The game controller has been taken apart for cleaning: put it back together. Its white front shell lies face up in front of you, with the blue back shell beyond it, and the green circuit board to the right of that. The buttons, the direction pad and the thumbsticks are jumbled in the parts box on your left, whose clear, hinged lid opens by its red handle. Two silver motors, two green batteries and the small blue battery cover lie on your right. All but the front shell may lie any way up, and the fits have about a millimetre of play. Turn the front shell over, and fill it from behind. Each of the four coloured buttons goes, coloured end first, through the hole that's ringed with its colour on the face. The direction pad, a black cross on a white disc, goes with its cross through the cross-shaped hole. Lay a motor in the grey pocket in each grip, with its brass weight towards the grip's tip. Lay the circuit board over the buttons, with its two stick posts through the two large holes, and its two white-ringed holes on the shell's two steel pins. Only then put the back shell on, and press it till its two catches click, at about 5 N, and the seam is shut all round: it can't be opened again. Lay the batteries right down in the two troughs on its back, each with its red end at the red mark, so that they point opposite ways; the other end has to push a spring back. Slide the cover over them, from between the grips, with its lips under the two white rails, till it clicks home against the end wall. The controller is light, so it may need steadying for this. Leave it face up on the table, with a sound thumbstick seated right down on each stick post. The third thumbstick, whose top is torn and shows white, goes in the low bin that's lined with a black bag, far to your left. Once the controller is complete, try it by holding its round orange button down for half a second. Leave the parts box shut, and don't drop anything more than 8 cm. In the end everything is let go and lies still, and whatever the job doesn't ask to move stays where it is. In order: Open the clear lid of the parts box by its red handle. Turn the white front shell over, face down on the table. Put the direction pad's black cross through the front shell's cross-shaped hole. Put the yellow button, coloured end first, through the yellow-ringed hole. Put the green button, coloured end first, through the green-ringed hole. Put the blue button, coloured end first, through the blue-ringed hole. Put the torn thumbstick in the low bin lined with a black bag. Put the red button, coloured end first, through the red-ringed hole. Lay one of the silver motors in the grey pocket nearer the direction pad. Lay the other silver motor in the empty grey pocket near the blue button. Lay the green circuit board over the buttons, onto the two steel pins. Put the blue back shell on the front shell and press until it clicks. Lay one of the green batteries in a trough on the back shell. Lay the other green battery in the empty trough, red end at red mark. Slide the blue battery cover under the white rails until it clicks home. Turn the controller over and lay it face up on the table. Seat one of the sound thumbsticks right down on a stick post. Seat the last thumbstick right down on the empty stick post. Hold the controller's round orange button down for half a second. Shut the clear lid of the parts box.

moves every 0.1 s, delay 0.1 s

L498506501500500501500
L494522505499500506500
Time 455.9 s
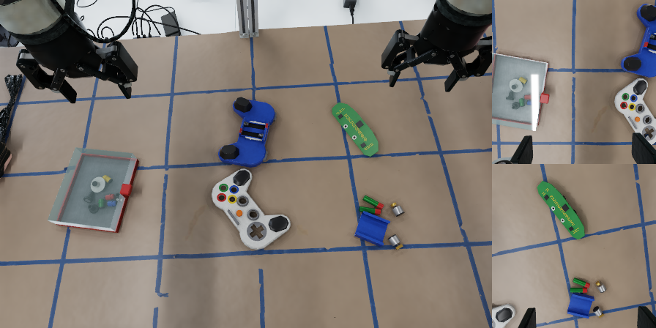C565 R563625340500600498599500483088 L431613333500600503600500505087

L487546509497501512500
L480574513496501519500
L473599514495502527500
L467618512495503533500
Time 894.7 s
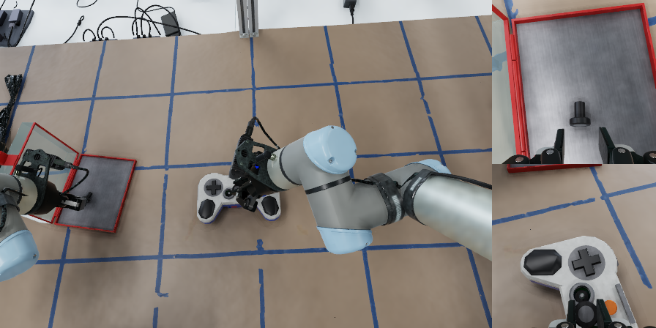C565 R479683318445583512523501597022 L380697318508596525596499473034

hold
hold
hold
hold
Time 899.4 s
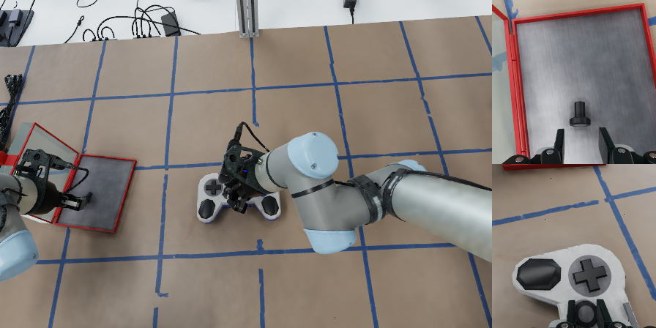C565 R473689319445583512522500598027 L380697318508596525596499473034

R500477500
R500477501
R500482501
R500488501
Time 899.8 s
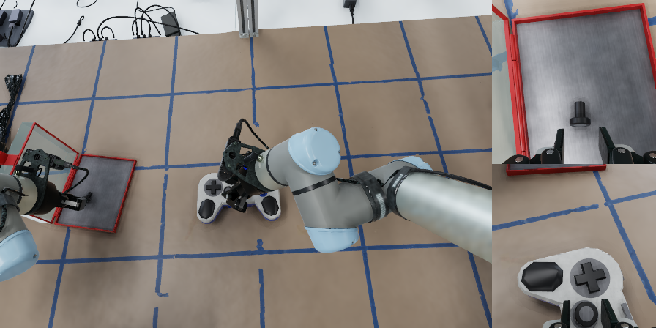C565 R473685319445583512522500598030 L380697318508596525596499473034

R499492501
R499495501
R499496501
R499496501
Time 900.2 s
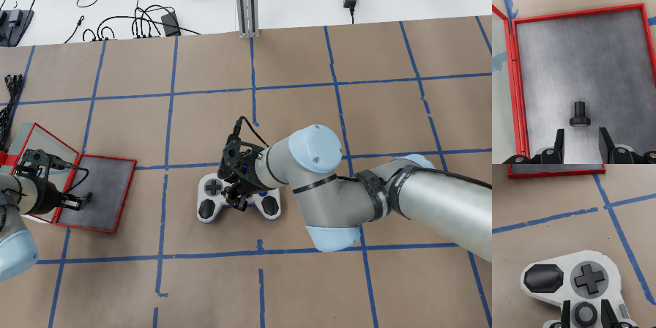C565 R473683319445583512522500598030 L380697318508596525596499473034

R500497501
R500498501
hold
hold
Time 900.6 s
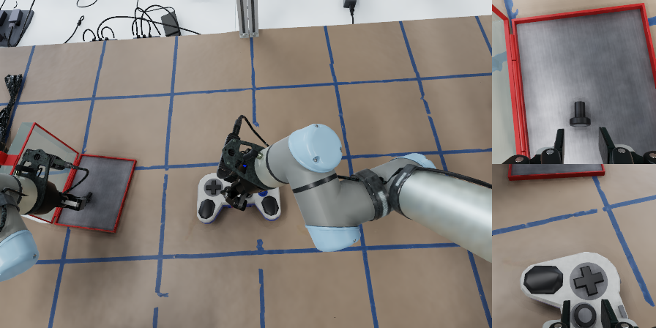C565 R473682319445583512522500598030 L380697318508596525596499473034

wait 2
L500502500500501500494
L500505501500501500494
L500507501500501500494
L500507501
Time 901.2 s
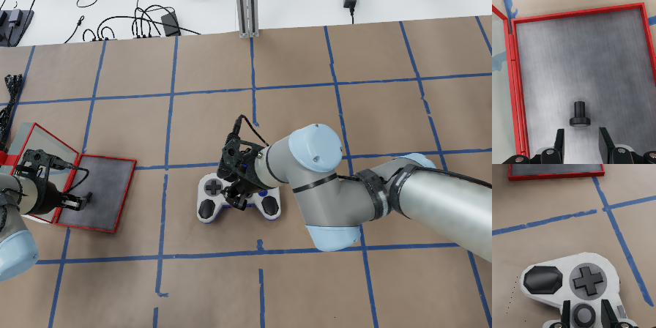C565 R473682319445583513522500598030 L380697318508596525596499473032

L501507501
L501507501
L501507501
L501507500
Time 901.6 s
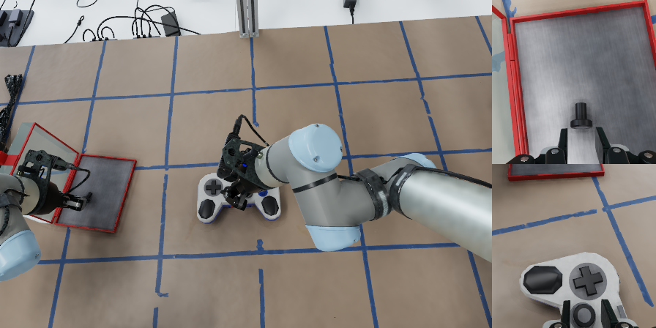C565 R473682319445583513522500598030 L380699318508596525596500472028

L501507500
L501507500
L501506500
L501506500
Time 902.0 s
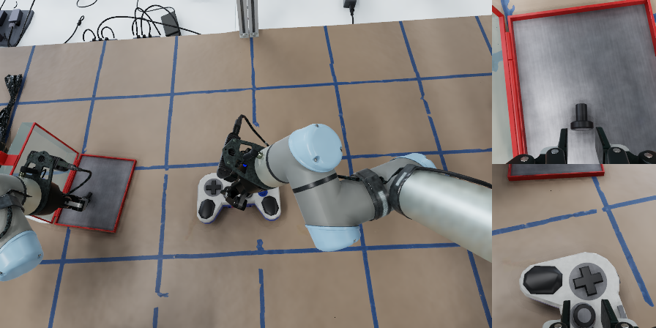C565 R473682319445583513522500598030 L380700318508596525596500472028

L501505500
L501505500
L501505500
L501505500
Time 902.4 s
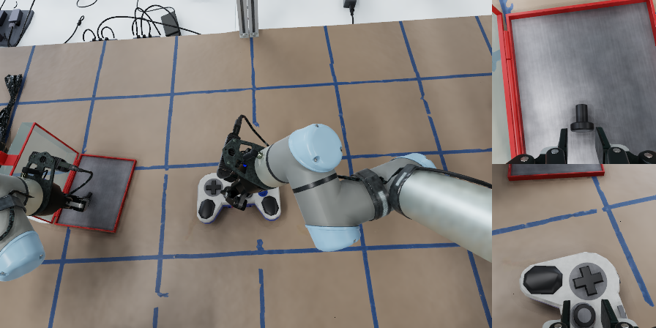C565 R473682319445583513522500598030 L380701319508596525596500472028

L501505500
L501505500
L501505500
L501505500
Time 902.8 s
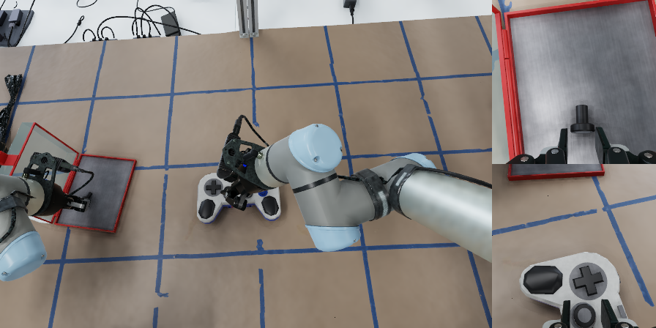C565 R473682319445583513522500598030 L380702319508596525596500472028

L501504500
L501503500
L501502500
hold
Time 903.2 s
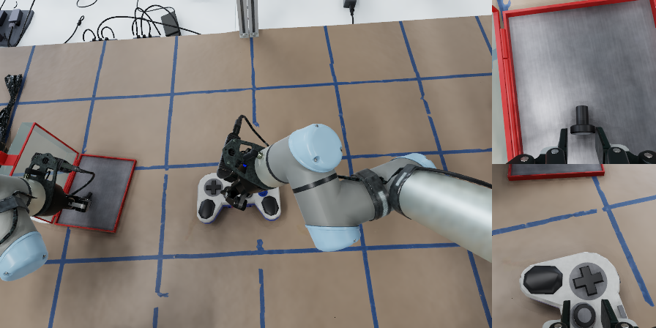C565 R473682319445583513522500598030 L380703319508596525596500472028

hold
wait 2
L500500500500500500472
L500500500500500500472
L500500500500500500472
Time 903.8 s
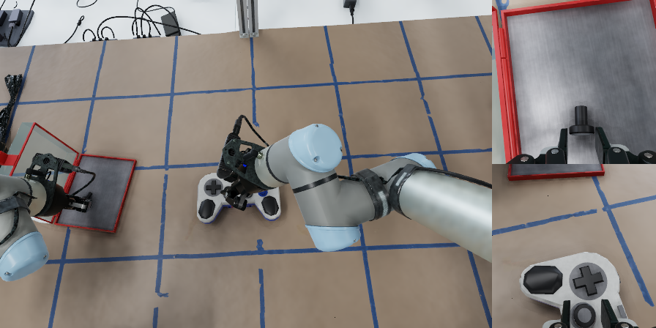C565 R473682319445583513522500598030 L381703319508596525596499472028

hold
L500500500500500500478
L500500500500500500478
R510500504499502498500 L500500500500500500478
R536501514498508493500
R576501524495515486500
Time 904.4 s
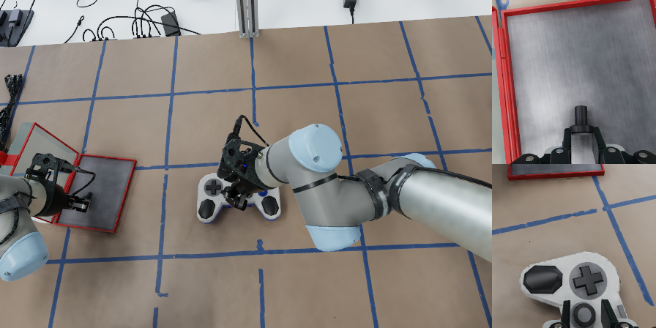C565 R474682319446583513522500597030 L381703319508596525596499472022

R621500530492522479500
R607500524492519482500
R636498517489524477500
R603498509492518483500
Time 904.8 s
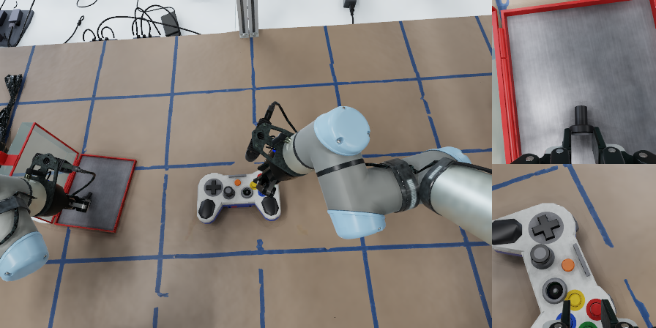C565 R496683326460590515537501593030 L381703319508596525596499472022

R628496499489521479500
R645492485486524476500
R619493484488519481500
R625490473486520480500
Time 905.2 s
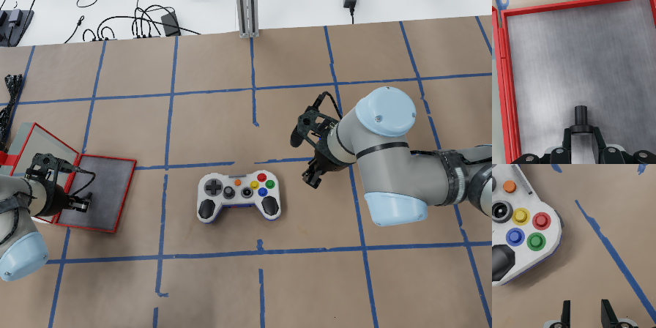C565 R526682327479597512553501585030 L381703319508596525596499472022

R612488467486518482500
R593489468488515485500
R566491475491510489500
R540494483495506493500
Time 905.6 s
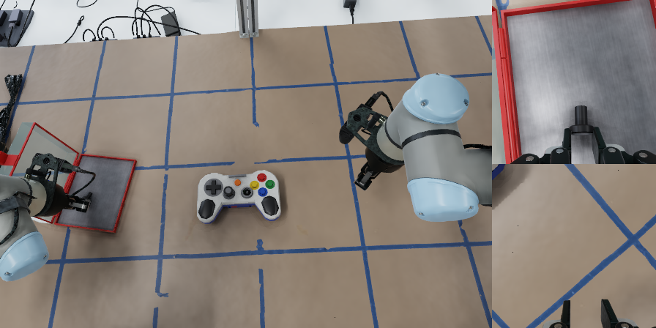C565 R553679321495600504565500576030 L381703319508596525596499472022

R521497490497503496500
R510498495
R505499498
R502500499
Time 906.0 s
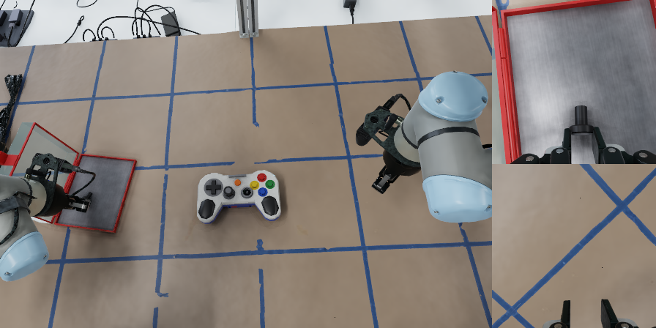C565 R561678318500600500568500573030 L381703319508596525596499472022

hold
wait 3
L500494500
L500488500
L500482500
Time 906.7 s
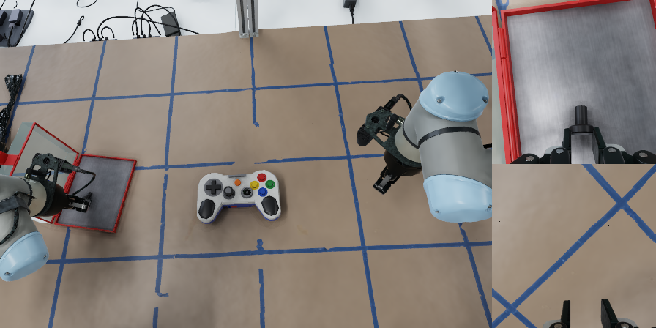C565 R561678317500600500568500573030 L381703319508596525596499472022

L499477501
L499477501
L499482501
L499488501
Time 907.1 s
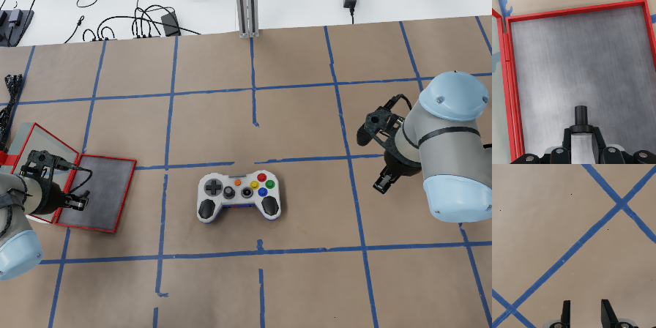C565 R561678318500600500568500573030 L381699319508597525596499472022

L499493501
L499496501
L499497501
L499498501
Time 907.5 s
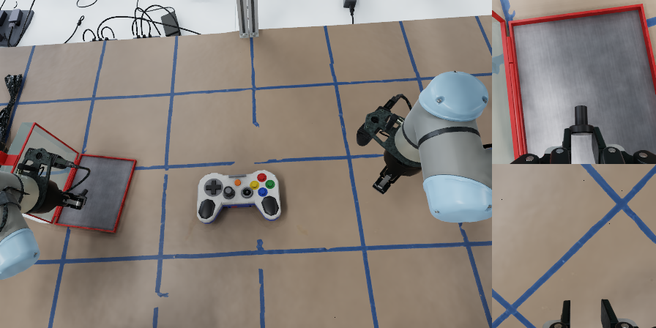C565 R561678318500600500568500573030 L381697319508597525596499472022

L499498501
hold
hold
hold
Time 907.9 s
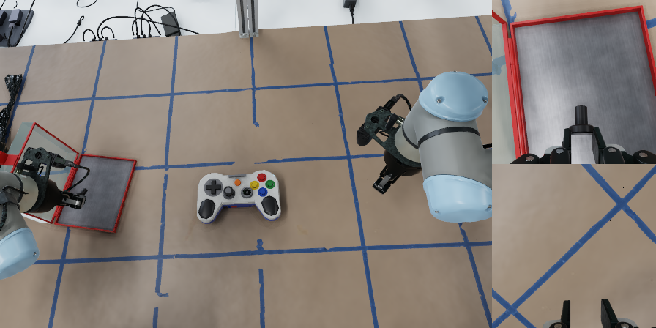C565 R561678318500600500568500573030 L381696319508596525596499472022

hold
L502500501
L508499503499499497490
L518496506496497493490
L531492509493495488490
L543488511489493484490
L555482511486491481490
L565475510482489478490
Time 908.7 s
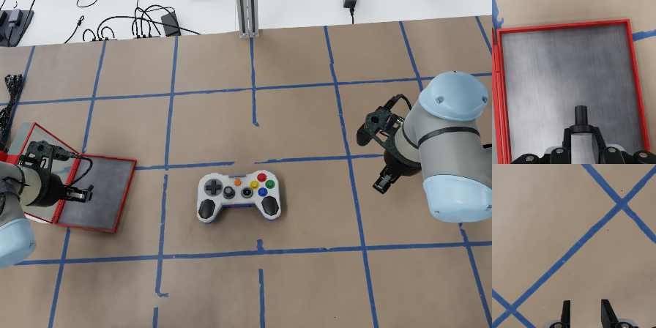C565 R561678318500600500568500573030 L387695321515597521597490476022

L573468507479487477490
L579461504476486477490
L582454499474485478490
L582450495472486480490
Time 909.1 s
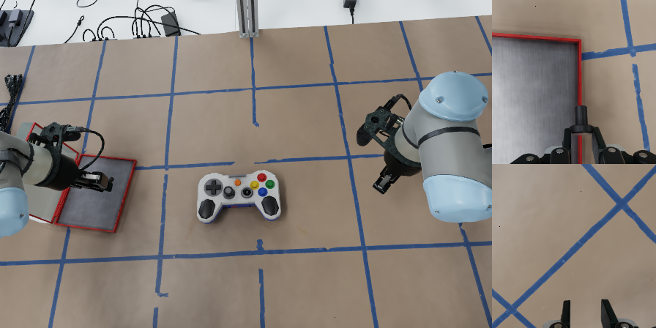C565 R561678318500600500568500573030 L403688323532594508594469489022

L579447490472486482490
L573447488473487485490
L565451486475489488490
L553457487479491491490
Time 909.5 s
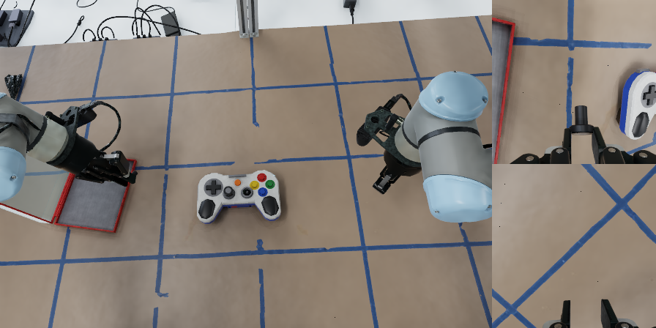C565 R561678318500600500568500573030 L422676322547588492588454509022

L540467489484493494490
L526478492490496496490
L515487495494498498490
L508494497497499499490
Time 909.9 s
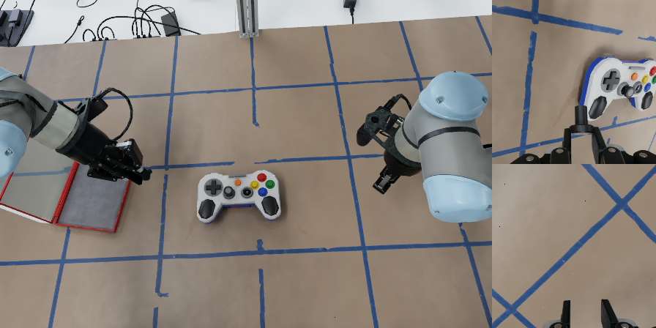C565 R561678318500600500568500573030 L432667319553583483584451521022

L504497499
L503499499
hold
hold
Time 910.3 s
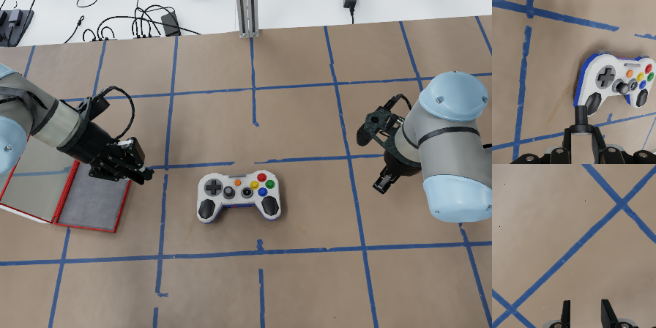C565 R561678318500600500568500573030 L434666319554582481584451522022

hold
L506501501497499499490
L521505503490496497490
L543511506479492495490
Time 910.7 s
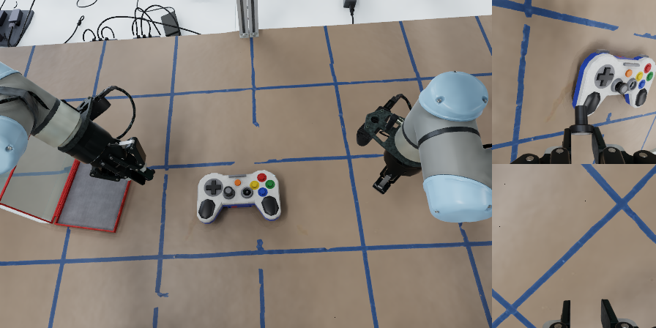C565 R561678318500600500568500573030 L435666319554582481584450523022

L568518508466488494490
L591525507454484494490
L608532504445483497490
L617537499440482501490
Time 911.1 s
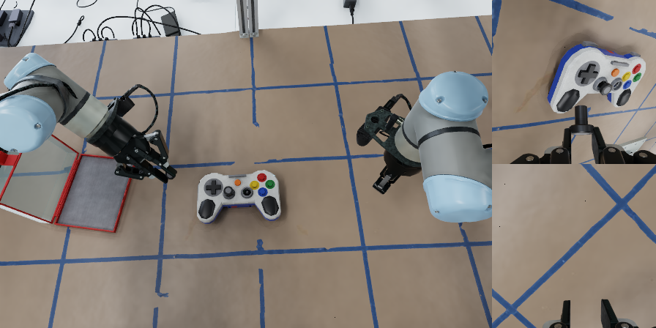C565 R561678318500600500568500573030 L449669321560573467578454542022

L615540494440484505490
L603539490445487508490
L580532490457491508490
L553523492471494506490
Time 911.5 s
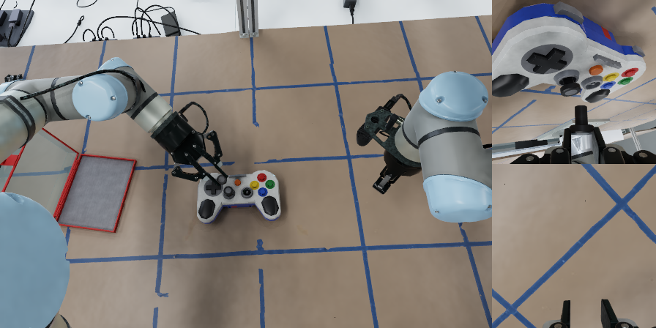C565 R561678318500600500568500573030 L476678320565552445571483568022

L531515495483497504490
L516509497491498502490
L507505499496499501490
L503503499
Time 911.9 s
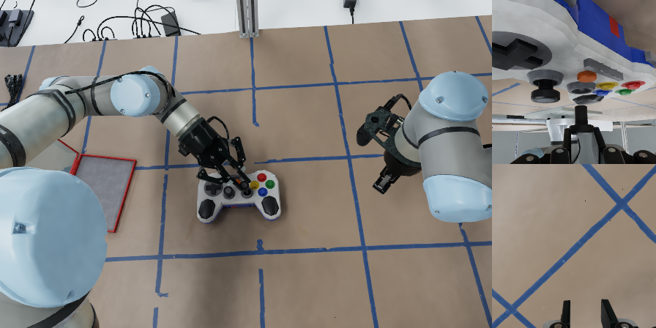C565 R561678318500600500568500573030 L486682319566544439569499573022

L501502500
hold
hold
hold
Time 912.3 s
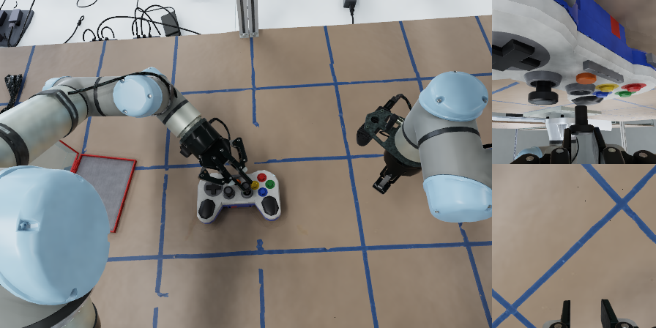C565 R561678318500600500568500573030 L487682318566543438568500573022

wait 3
L499502500
L499503500
L499505500
L500506499
L500506499
L500506499
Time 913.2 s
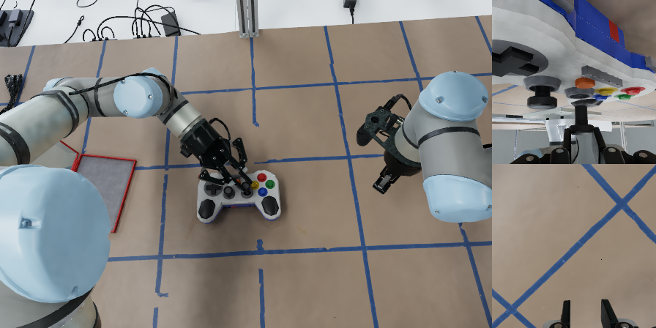C565 R561678318500600500568500573030 L487683319566543438569499573022

L500505499
L500504499
L500504499
L500504499
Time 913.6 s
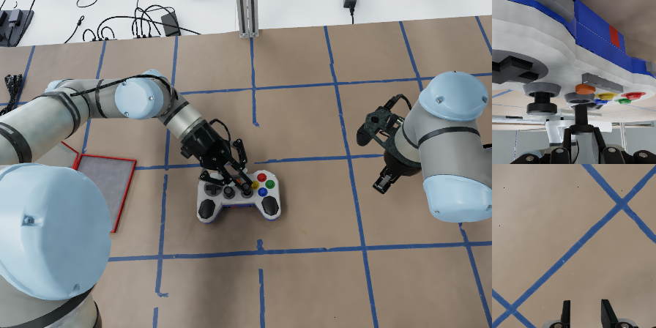C565 R561678318500600500568500573030 L487684319566543438569499573022

L500504499
L500504499
L500504499
L500504499
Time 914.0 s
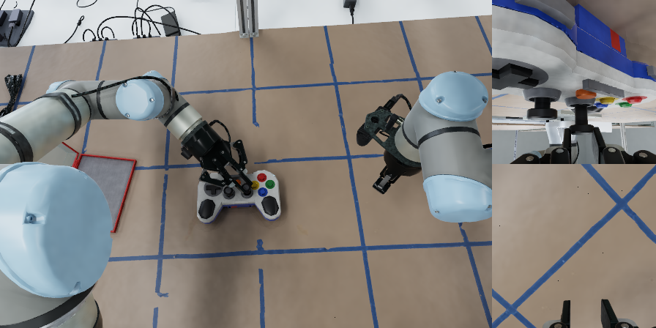C565 R561678318500600500568500573030 L487685319566543438569499573022

L500504499
L500504499
L500504499
L500503499
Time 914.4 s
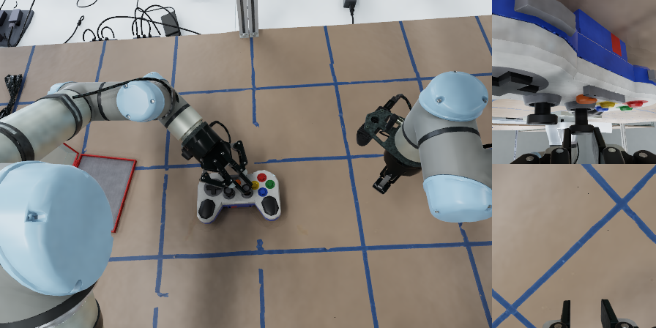C565 R561678318500600500568500573030 L487686319566543438569499573022

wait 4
L500501500
L500502500
L500502500
L500502500
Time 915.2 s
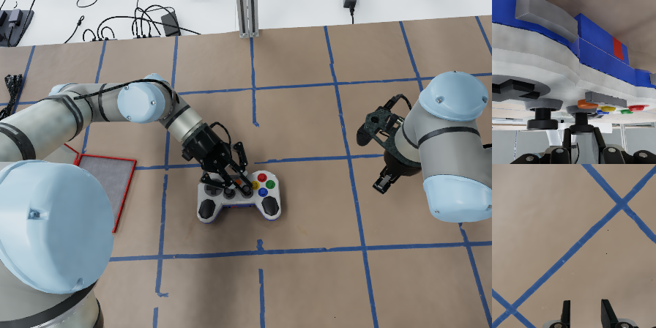C565 R561678318500600500568500573030 L487687318566543438569500573022

hold
hold
hold
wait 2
L500500500500500500514
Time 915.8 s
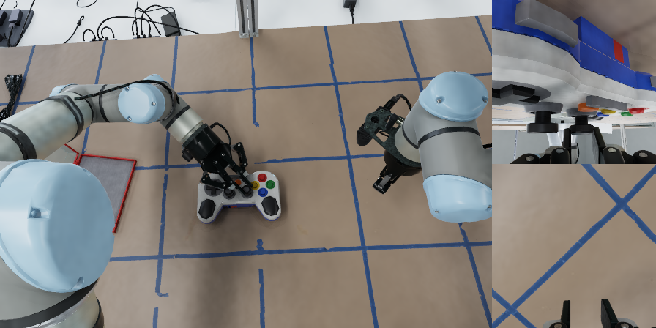C565 R561678318500600500568500573030 L487688318566543438568500573022

L500499500500500500508
L500493500500500500508
L500487500500500500508
L500482501500500500505
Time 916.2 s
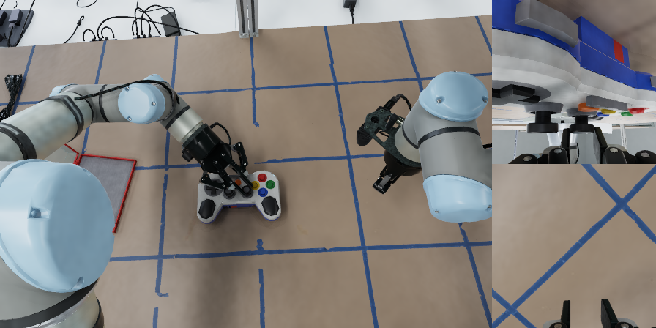C565 R561678318500600500568500573030 L487688318566543438568500573028

L500477502
L500478502
L499482501507505502500
L499486501513510505500
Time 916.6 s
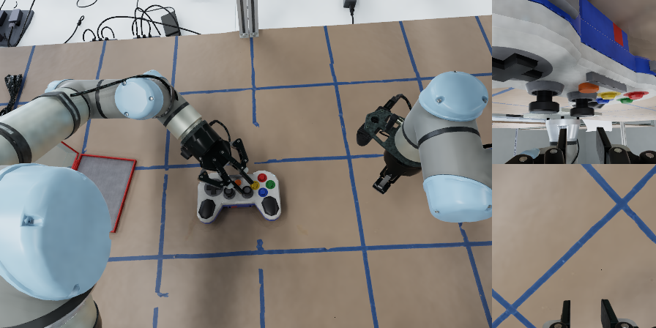C565 R561678318500600500568500573030 L487683318566543438569500573030

L499489501518515507500
L499491501522518508500
L499492502524519509500
L499492502525520509500
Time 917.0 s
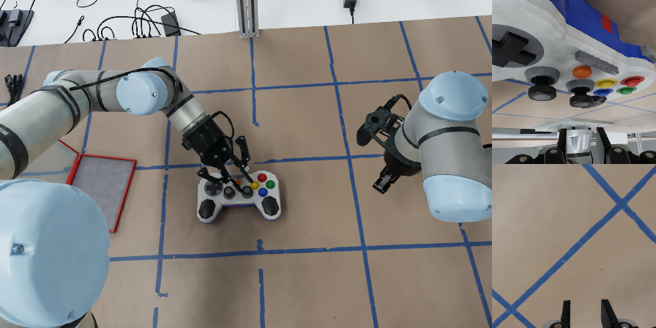C565 R561678318500600500568500573030 L486681318557554438576495565030

L499493502525520509500
L499493502525520509500
L499493502525520509500
L499493502525520510500
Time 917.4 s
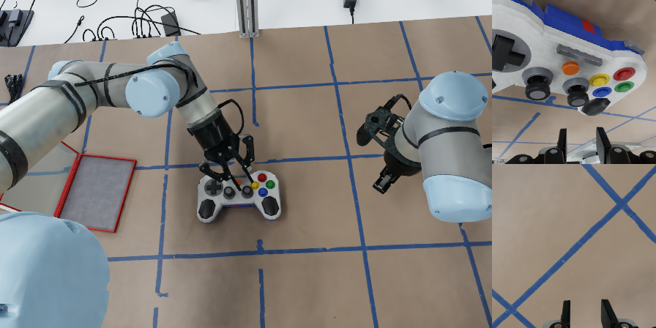C565 R561678318500600500568500573030 L486680318542570442586490550030

L499494502519515507500
L499495501513510505500
L500496501508506503500
L500497500504503501500
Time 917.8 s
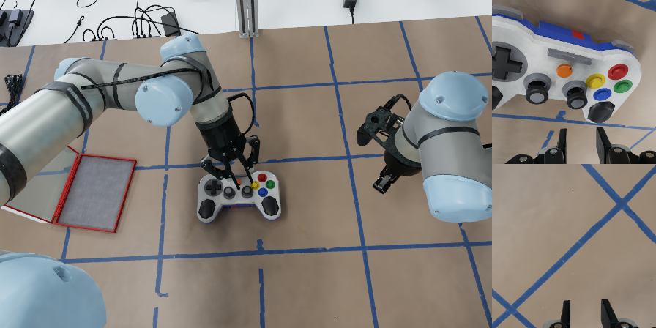C565 R561678318500600500568500573030 L485679319530581450592489536030

L500498500502502501500
L500498500
hold
hold
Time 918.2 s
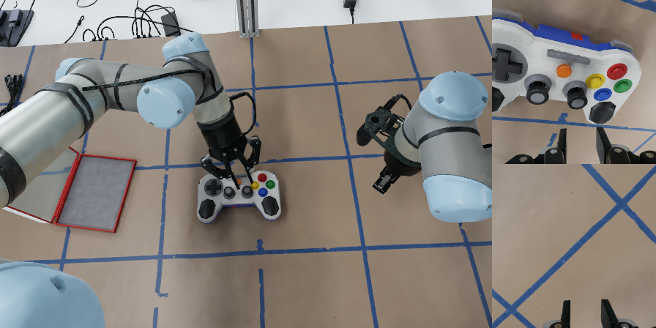C565 R561678318500600500568500573030 L485679319528583451593489534030

hold
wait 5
L500503500502501500500
L498508501507504502500
L495515503514508505500
